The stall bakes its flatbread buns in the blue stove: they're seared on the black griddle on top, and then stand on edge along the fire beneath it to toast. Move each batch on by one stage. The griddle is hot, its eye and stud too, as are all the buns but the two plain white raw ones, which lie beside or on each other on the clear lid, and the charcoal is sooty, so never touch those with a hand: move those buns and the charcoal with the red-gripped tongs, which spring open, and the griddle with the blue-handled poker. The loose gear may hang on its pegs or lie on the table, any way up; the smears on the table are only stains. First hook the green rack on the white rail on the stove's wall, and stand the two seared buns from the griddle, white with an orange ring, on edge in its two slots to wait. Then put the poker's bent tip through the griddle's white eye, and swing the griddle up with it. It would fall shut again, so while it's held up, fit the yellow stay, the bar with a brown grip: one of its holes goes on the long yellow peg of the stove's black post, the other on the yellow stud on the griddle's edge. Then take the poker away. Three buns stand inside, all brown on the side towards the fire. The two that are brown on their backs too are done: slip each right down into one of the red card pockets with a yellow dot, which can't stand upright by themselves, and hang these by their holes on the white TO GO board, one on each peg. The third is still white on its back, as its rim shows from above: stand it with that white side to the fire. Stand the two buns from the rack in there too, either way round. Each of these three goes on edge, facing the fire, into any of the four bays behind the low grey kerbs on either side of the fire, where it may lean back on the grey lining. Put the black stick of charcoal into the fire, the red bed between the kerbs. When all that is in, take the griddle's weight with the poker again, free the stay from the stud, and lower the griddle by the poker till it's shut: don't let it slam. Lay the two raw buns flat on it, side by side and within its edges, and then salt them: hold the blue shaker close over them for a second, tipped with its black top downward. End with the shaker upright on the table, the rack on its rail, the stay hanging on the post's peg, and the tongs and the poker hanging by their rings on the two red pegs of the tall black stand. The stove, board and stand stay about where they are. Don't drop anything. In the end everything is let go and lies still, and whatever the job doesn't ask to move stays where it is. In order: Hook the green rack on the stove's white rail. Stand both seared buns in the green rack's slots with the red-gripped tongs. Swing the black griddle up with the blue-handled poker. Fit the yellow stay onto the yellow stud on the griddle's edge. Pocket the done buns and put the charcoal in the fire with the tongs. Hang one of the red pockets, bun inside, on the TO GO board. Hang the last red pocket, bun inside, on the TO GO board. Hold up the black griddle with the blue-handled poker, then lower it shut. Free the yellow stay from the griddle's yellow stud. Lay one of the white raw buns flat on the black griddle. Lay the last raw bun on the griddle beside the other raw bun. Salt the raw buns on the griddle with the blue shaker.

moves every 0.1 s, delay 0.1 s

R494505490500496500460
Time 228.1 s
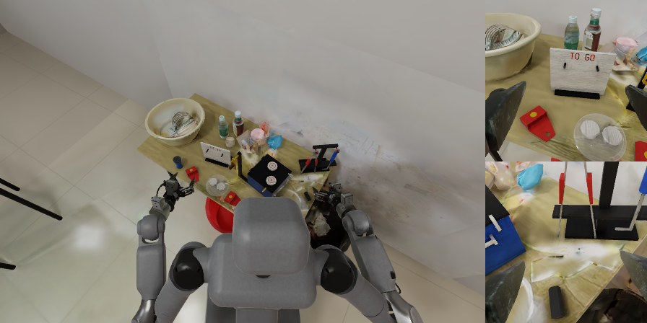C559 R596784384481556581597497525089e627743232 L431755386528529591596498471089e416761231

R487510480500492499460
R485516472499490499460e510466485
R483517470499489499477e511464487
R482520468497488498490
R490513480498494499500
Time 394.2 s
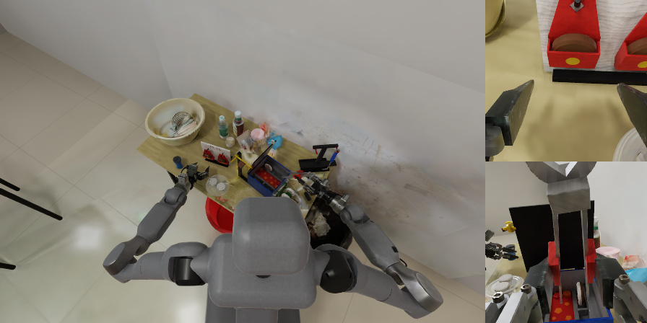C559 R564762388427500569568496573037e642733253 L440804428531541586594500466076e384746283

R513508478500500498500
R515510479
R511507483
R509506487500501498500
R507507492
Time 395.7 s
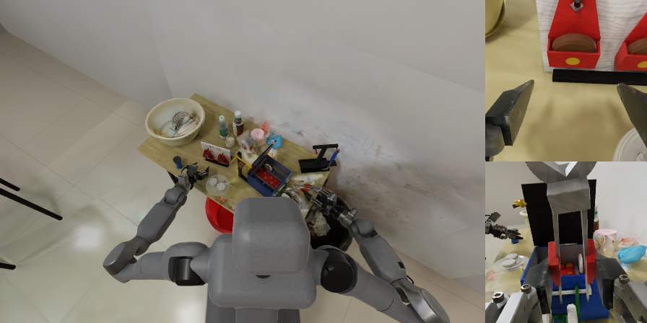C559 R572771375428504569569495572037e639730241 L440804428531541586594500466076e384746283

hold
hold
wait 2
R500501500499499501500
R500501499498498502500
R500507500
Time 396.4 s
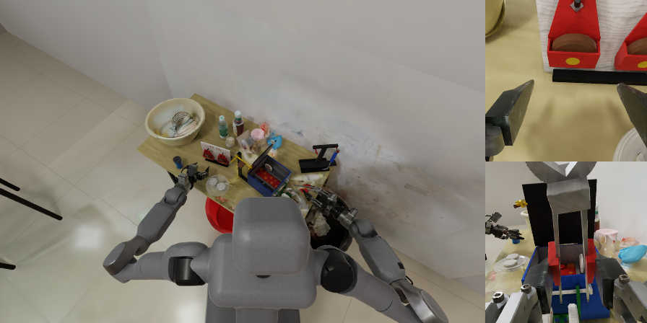C559 R572771375427503568568496573037e638731240 L440804428531541586594500466076e384746283

R500511500
R500512499
R500507499e495508498
R499506500e494509497
R500506501
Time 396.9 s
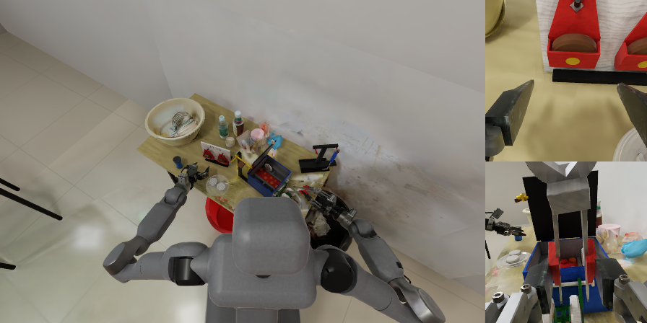C559 R572775375426504568568497574037e638733242 L440804428531541586594500466076e384746283

R500507500
R500508499
R499507499
R499504500e496506498
Re496505497
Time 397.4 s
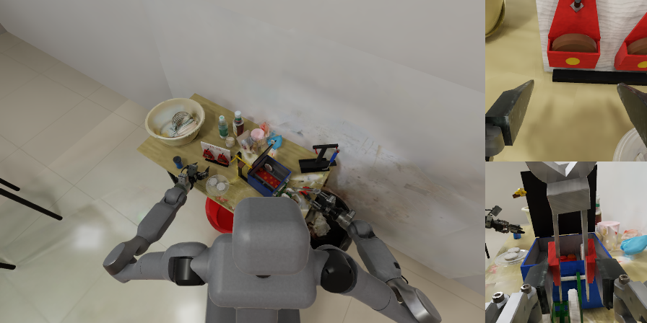C559 R572778375427504568568497574037e636736242 L440804428531541586594500466076e384746283

hold
hold
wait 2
R500500500500500500490
hold
R500500500500500500485
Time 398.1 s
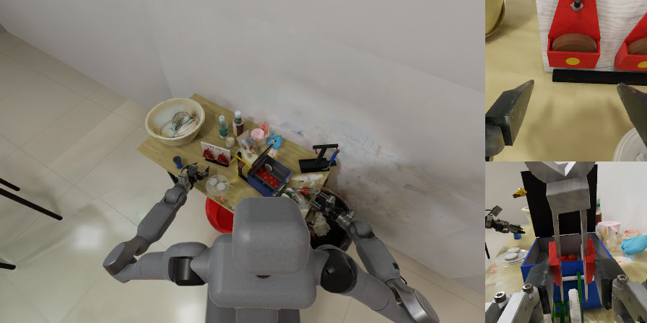C559 R572778375427503568568497574034e635737241 L440804428531541586594500466076e384746283

R500500500500500500488
R500500500500500500491
R500500500500500500492
R500500500500500500492
hold
R500492500
R500484500
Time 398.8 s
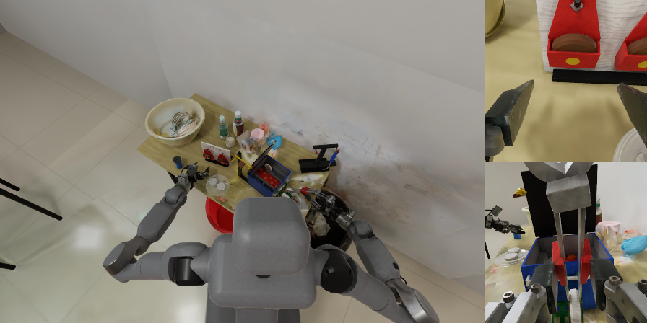C559 R572778375427504568568497573029e636737241 L440804428531541586594500466076e384746283

R499478500
R499477499
R499475500
R498473502
R491468512500500503490
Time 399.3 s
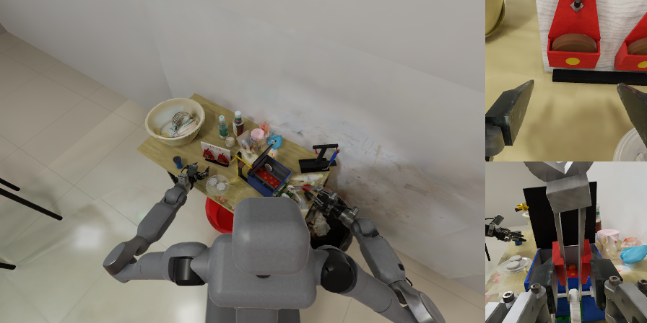C559 R572768375427504568568497573029e637733240 L440804428531541586594500466076e384746283

R485463520500499504490
R480470525501499503490
R479480528501499503490e508507529
R479486527500498503490
R482492531499499501490
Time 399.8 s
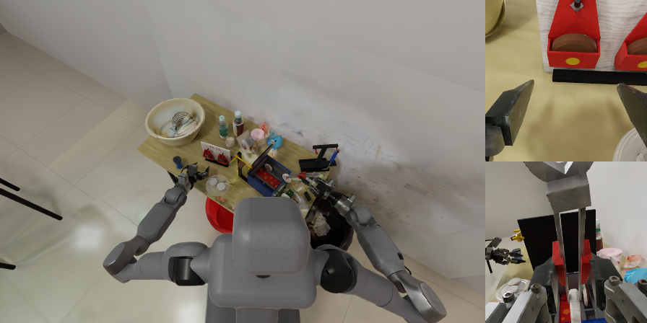C559 R565755386426500568568502574029e640733248 L440804428531541586594500466076e384746283

R483498533497499498490
R484500532497499498490
R490508524497499496490
R495517516496500494490
R498519511496500494490
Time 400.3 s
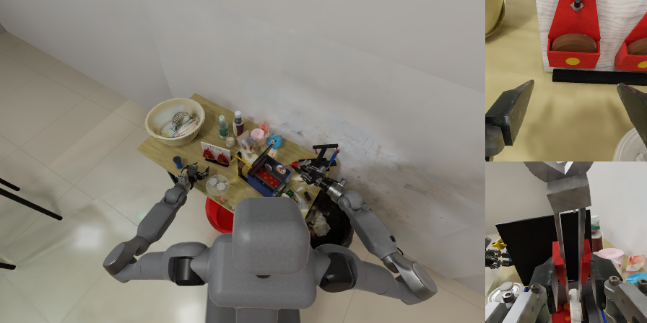C559 R559757400426507567567503574029e642737263 L440804428531541586594500466076e384746283

R497514509497500496490
R499510506498500497490
R499508503
R500509501
R499509500499500499490
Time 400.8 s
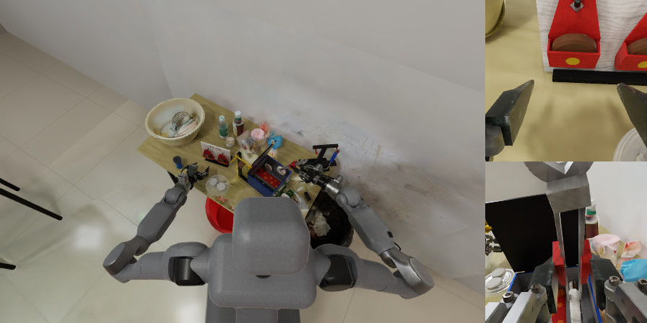C559 R558763403427514566567502574029e642738267 L440804428531541586594500466076e384746283

R499508500
R499508501
R500509501
R499507500499500500490
R499503500
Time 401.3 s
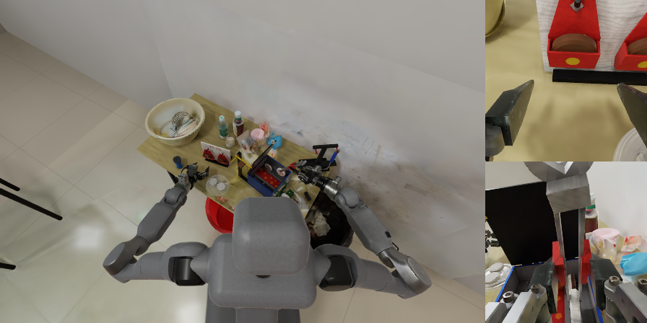C559 R558767404427515566567502574029e641740268 L440804428531541586594500466076e384746283

hold
hold
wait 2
R500507500
R500512500
R500510500
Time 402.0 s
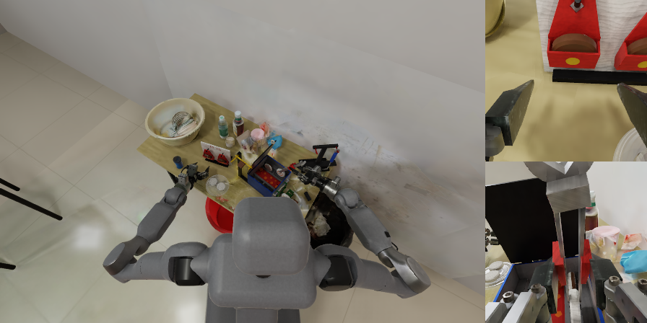C559 R558769404427516566567502574029e641740268 L440804428531541586594500466076e384746283

R501508501499500501490
R502508502498500502490
R503509502
R502505502
R502504502498500502490
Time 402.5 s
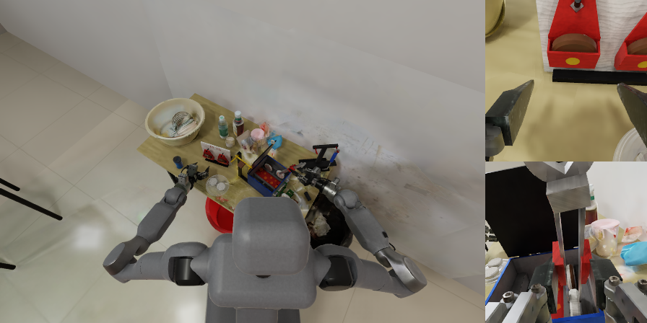C559 R559774404427516566567505574029e640743268 L440804428531541586594500466076e384746283

R502504503497500503490
R504506504496500503490
R504505505497500503490
R503503504
R501502501
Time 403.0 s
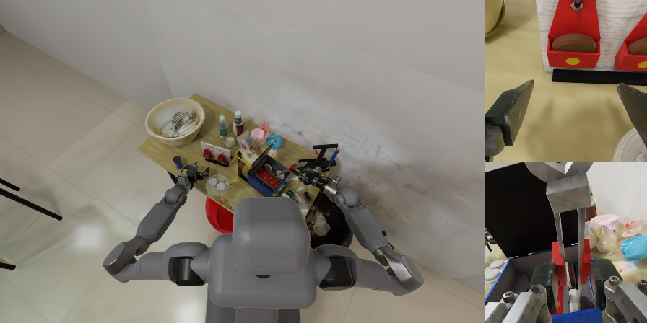C559 R560776406426516565567511573029e639744270 L440804428531541586594500466076e384746283

hold
hold
hold
R500500499499500500514
R500500500499500500506
hold
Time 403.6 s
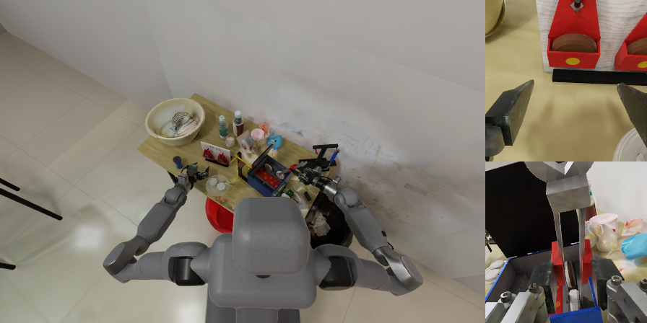C559 R560776406426516565567512573034e639745270 L440804428531541586594500466076e384746283

hold
hold
hold
R501492501500500500507
R502485503
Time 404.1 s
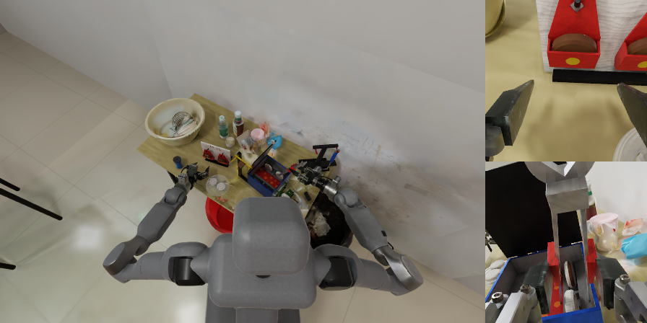C559 R560776406426516565567513573038e639744270 L440804428531541586594500466076e384746283

R502477502
R500474500
R500475493502500499500
R501477487
R501486476502501498500
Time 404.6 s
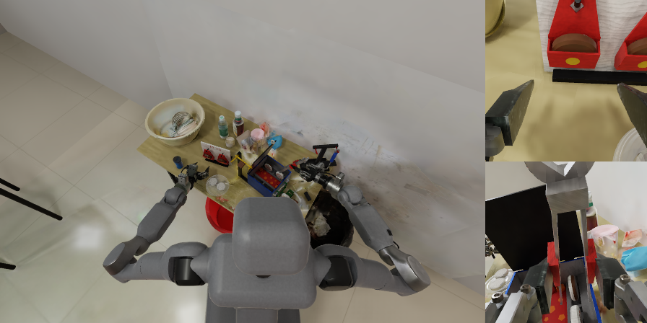C559 R561765405426516565567512573038e642739268 L440804428531541586594500466076e384746283

R502493467502501496500
R500499465500500496500
R499499465500500495500
R498496463501500493500e496487463
R498495462500499493500
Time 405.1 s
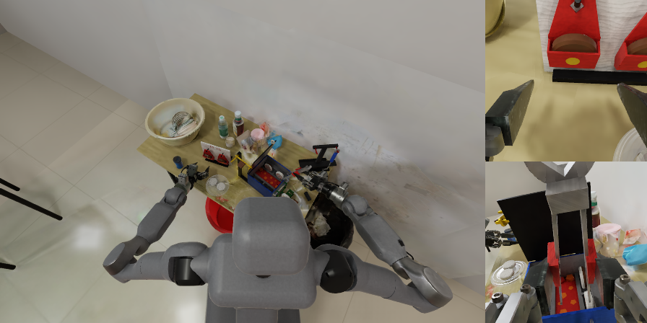C559 R561761390428520567569505572038e645726256 L440804428531541586594500466076e384746283

R499500466500499495500
R499505472500500496500
R499508477499500496500
R498506481500499497500
R499504487
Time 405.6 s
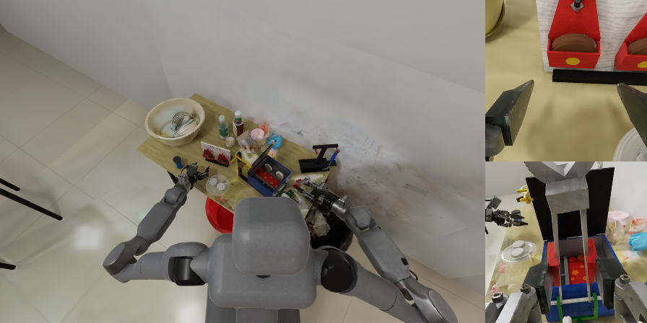C559 R560763376429526566568499573038e640725241 L440804428531541586594500466076e384746283

R499505491500500499500
R499506494
R500506495500500499500
R500507496
R500507496500500499500
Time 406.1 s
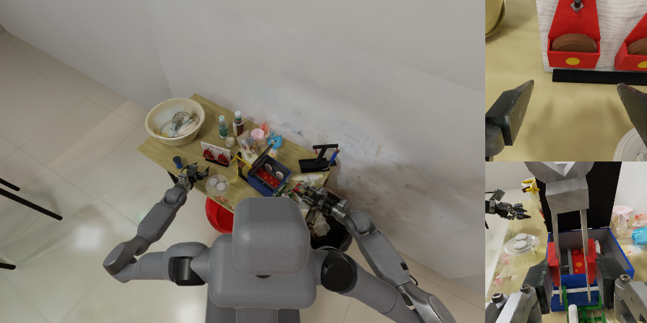C559 R560766372430528565567497574038e639725237 L440804428531541586594500466076e384746283

R500508496
R500506497499500499500
R500504498
hold
hold
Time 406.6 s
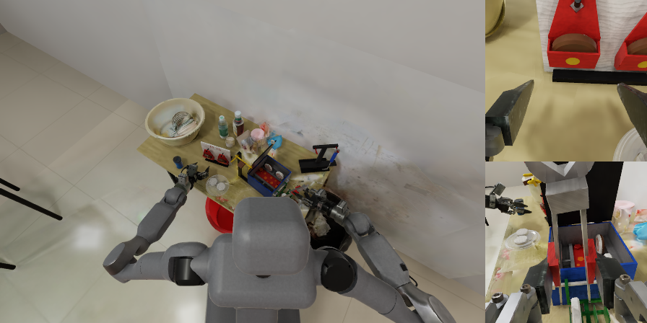C559 R559768371430529565567497574038e639725237 L440804428531541586594500466076e384746283

hold
R500506500
R500510500501499501500
R501512500
R501509500
R500506500
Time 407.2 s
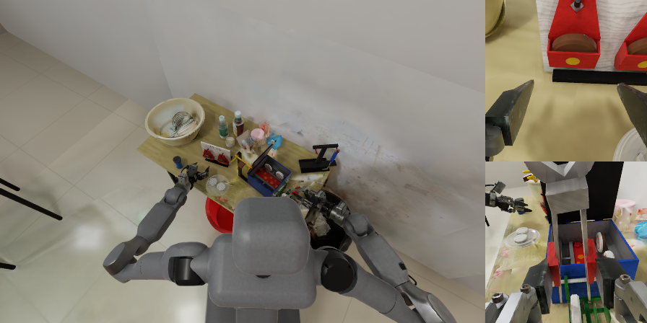C559 R560772371429528565567497574038e639725238 L440804428531541586594500466076e384746283

R500506500
R500508500
R500509500
R500509501
R501505501
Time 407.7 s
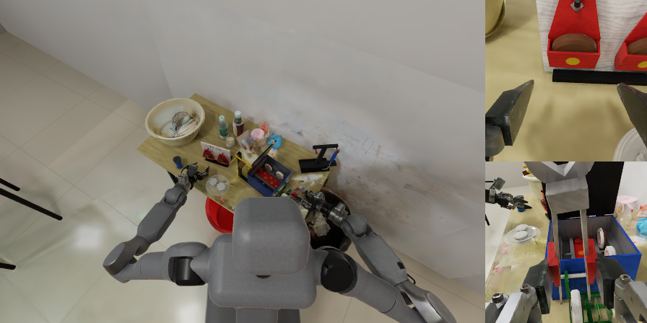C559 R559775371429528564567497575038e639725239 L440804428531541586594500466076e384746283

hold
hold
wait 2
R500500500500500500490
hold
R500500500500500500484
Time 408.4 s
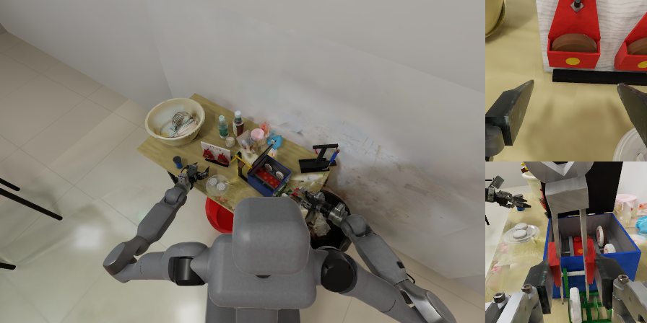C559 R560776371429528565567497574035e640726239 L440804428531541586594500466076e384746283

R500500500500500500487
R500500500500500500491
R500500500500500500492
R500500500500500500492
R500500500500500500492
R500492500
R500484500
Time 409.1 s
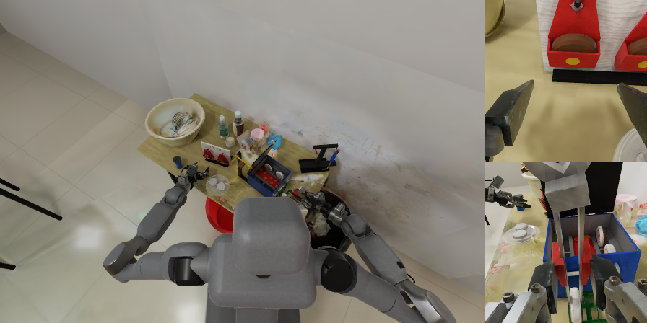C559 R560775371429529564567497574029e640725239 L440804428531541586594500466076e384746283

R499478500
R499478499
R499474500501500501490
R498470500
R487465504506500504490
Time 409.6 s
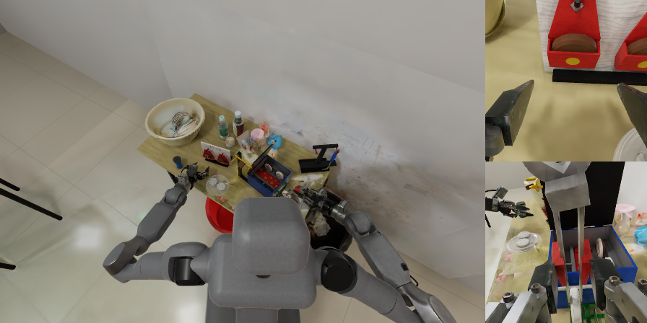C559 R559765371429528564567497575029e639725237 L440804428531541586594500466076e384746283

R476460506510500508490
R470474513509500508490
R469489519508500505490
R469498521506499504490
R480500512503498503490
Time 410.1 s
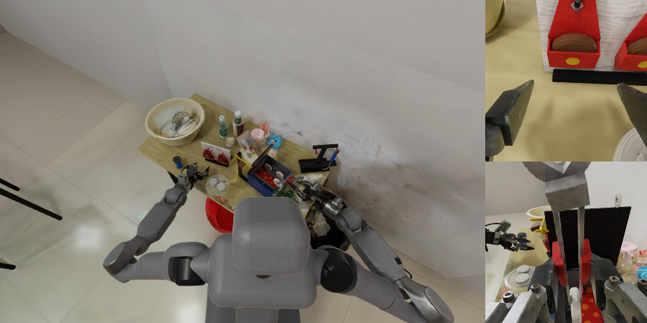C559 R548752378428512568568493573029e641728244 L440804428531541586594500466076e384746283

R487513506500499500490
R490521505499500498490
R489523503498500498490
R491518503
R493513502499500499490
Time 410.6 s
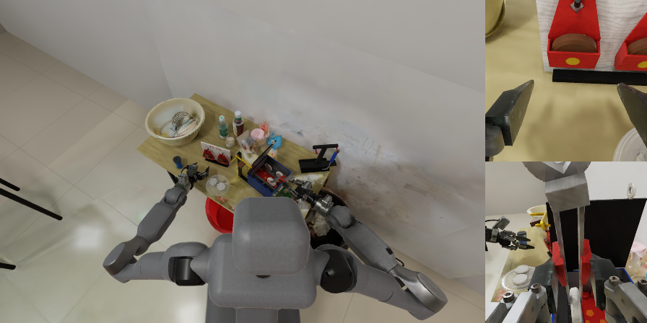C559 R542760382427512567567492574029e643731253 L440804428531541586594500466076e384746283

R497510502
R499509501
R500510500499500500490
R499509500
R499508500
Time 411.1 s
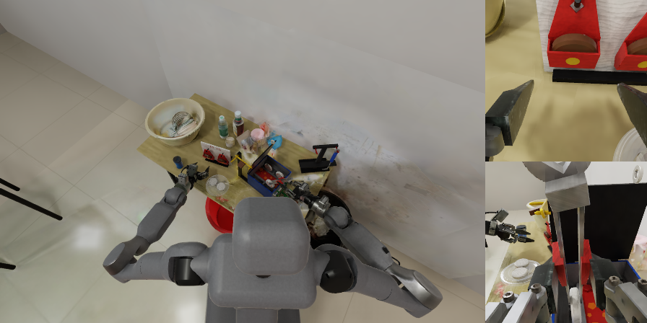C559 R541765382427514567567492574029e642734255 L440804428531541586594500466076e384746283

R499507500
R499507500499500500490
R499505500
R500502500
hold
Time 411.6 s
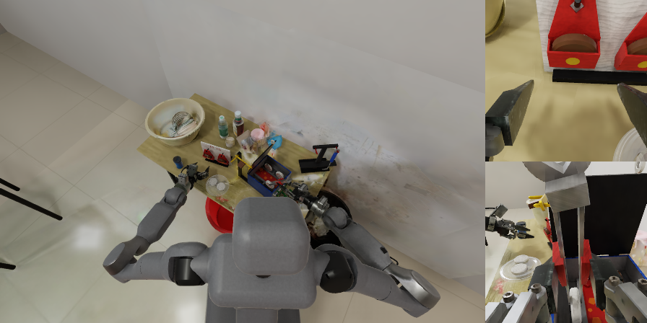C559 R540768382427515567567492574029e641735255 L440804428531541586594500466076e384746283

Re497504497
Re497504497
hold
hold
hold
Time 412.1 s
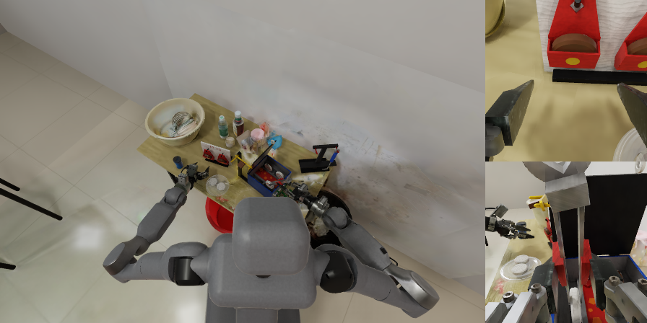C559 R540768382427515567567493574029e641736255 L440804428531541586594500466076e384746283

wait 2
R500506499501500500490
R500513499
R499510499
R498508499501500499490
R497507498503500498490
R498508498
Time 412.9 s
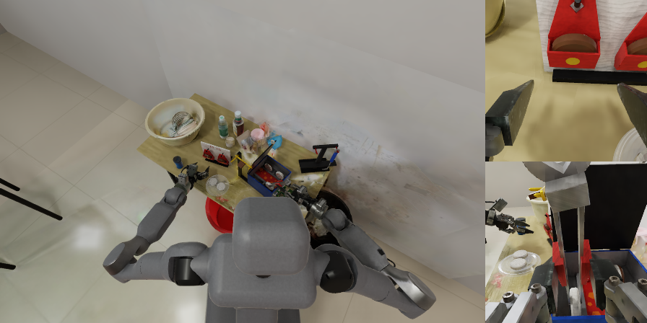C559 R540772382427515567566490574029e640738254 L440804428531541586594500466076e384746283

R498505499
R498504498502500499490
R497503497504500497490
R496505496503500497490
R495504495503500498490
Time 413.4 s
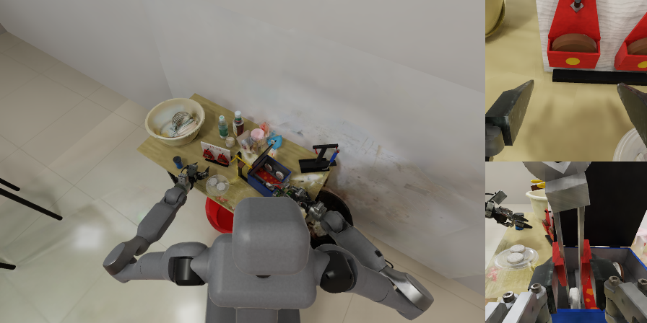C559 R539775381428515568566484573029e639740253 L440804428531541586594500466076e384746283

R496502496
R498500498
hold
hold
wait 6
R499500500500500500514
